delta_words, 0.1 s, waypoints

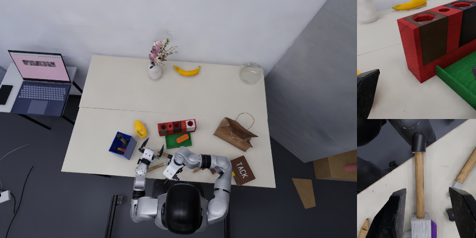R -19 1016 106, -28 92 -29, -79 -5 61, 39. L -115 1038 253, 37 16 91, 91 10 -39, 86. Camera 1124, 1 93 35, 100 -1 0

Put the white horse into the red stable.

R down 31 near 11 ccw 5 tipright 5 close 1 L left 3 up 4 away 1 tipaway 0
